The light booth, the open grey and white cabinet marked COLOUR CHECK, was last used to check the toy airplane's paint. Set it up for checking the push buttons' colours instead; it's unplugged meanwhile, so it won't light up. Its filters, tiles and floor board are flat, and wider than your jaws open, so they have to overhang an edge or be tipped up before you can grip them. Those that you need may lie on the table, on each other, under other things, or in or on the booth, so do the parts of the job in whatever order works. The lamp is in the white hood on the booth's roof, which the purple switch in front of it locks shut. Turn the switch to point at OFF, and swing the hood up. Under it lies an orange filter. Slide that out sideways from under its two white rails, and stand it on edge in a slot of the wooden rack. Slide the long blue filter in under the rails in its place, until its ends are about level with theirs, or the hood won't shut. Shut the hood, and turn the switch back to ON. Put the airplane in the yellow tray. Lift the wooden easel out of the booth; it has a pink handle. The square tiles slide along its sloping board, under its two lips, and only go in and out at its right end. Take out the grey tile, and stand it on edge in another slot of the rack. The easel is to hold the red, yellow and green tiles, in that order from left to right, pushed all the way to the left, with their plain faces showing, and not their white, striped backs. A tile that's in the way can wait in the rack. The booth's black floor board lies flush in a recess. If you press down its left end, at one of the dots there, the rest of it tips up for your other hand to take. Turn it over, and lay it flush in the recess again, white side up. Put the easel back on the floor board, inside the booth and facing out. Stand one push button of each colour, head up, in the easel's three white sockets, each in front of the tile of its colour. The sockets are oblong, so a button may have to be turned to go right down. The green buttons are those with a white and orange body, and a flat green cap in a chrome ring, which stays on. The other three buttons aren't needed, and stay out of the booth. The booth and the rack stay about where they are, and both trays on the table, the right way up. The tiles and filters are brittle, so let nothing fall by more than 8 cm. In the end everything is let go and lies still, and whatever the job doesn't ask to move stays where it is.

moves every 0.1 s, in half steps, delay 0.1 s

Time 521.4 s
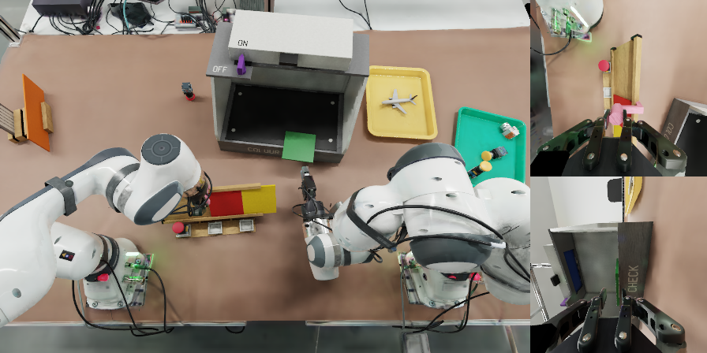C570 R529740345483499599501600501031e571625283 L452715310501600500490500600026e374605227

R486506505496492502500 L502520500
R486506503496490502500 L502520500
R488506503496490502500 L502520500
R492504503498494502500 L502520500
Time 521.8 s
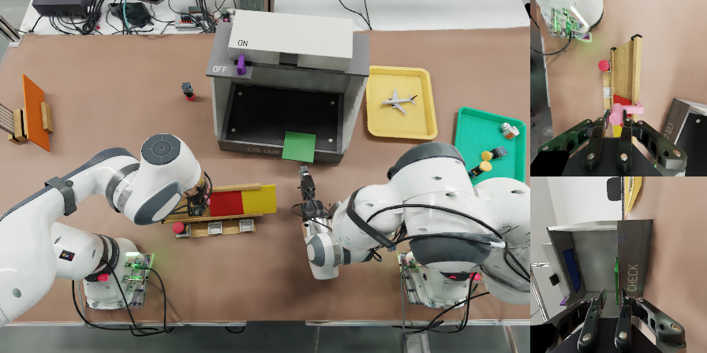C570 R527740345481500598501600501031e571625283 L452715310501600500490500600026e374605227

L502520500
L502520500
L502520500
R504498498 L502520500
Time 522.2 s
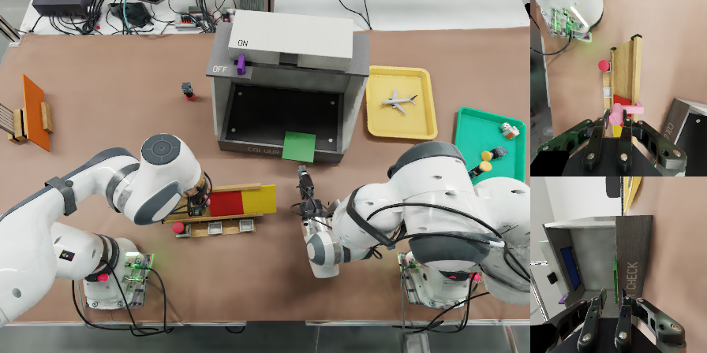C570 R527741346480500598501600500031e571625283 L452715310501600500490500600026e374605227

R504498498 L502520500
R504498498 L502520500
R504498500 L502520500
R502496500 L502520500
R500496500 L502520500
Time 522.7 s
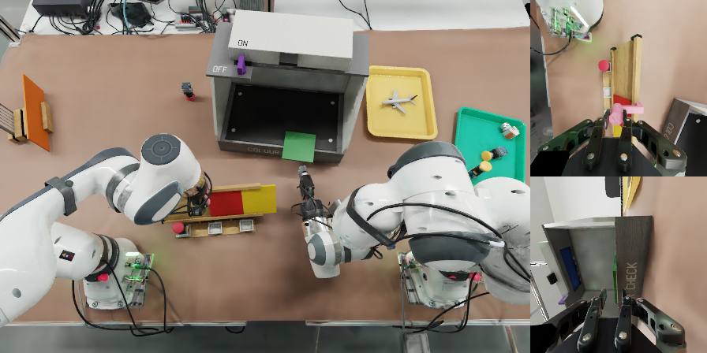C570 R527741346480500598500600500031e571625283 L452715310501600500490500600026e374605227

R500496500 L502520500
R500496500 L502520500
R496496520 L502520500
R490498539 L502520500
R489500553 L502520500
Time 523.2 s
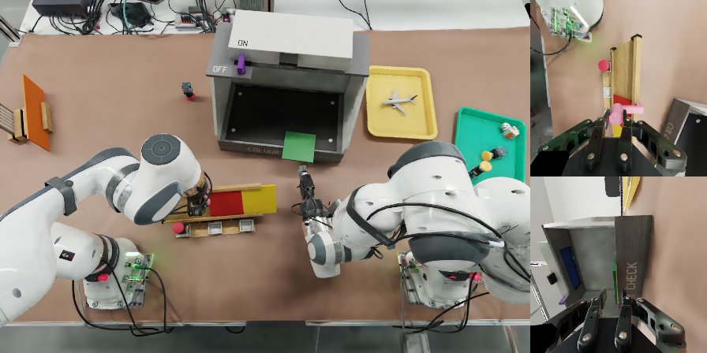C570 R527741347479499598500600501031e571625284 L452715310501600500490500600026e374605227

R487502557 L502520500
R486504547498500500500 L502520500
R484502539 L502520500
R483502529 L502520500
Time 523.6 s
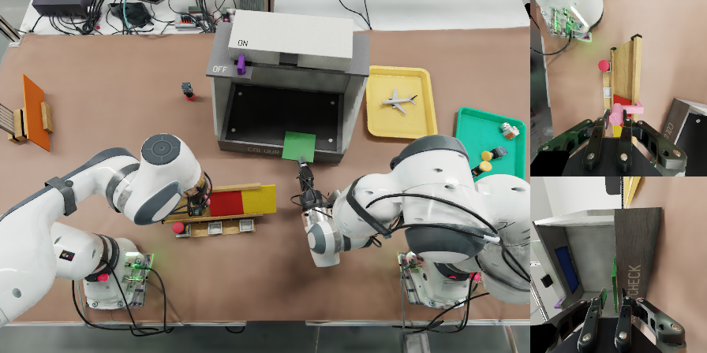C570 R526741355478500598500600501031e571625287 L452715310501600500490500600026e374605227

R484502525 L502520500
R484502517 L502520500
R486502517 L502520500
R486502519 L502520500
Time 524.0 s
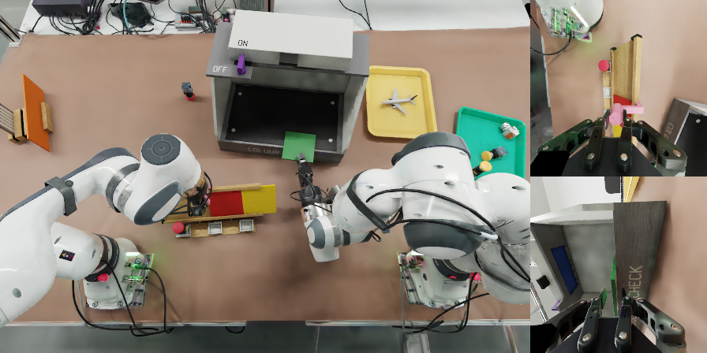C570 R526741357478500598500600500031e572625288 L452715310501600500490500600026e374605227

R486502523 L502520500
R486502525 L502520500
R486502519 L502520500
R487502513 L502520500
